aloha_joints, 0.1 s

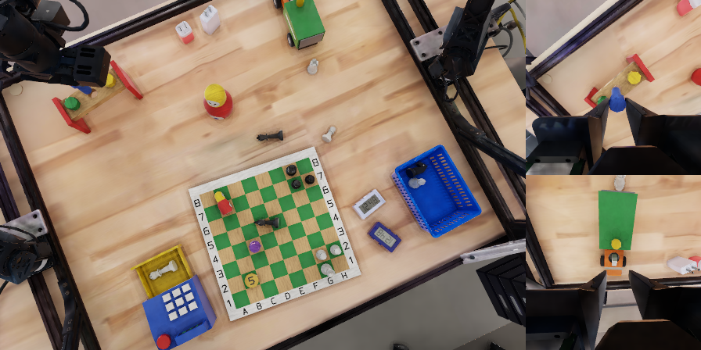R joints -50 110 93 -73 0 -137, 277 -230 120, 0 0 -100, 6 100 0, 31. L joints 45 106 89 -75 -1 -13, 241 224 129, -1 2 -100, -52 -85 -1, 24. Camera -115 16 704, 10 -5 -99, -42 -91 0
[0.792, 1.850, 1.558, -1.301, -0.013, -0.233, 0.30, -0.866, 1.925, 1.617, -1.276, 0.001, -2.386, 0.39]

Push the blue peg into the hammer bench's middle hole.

[0.782, 1.852, 1.548, -1.288, -0.011, -0.250, 0.12, -0.866, 1.925, 1.617, -1.276, 0.001, -2.386, 0.39]
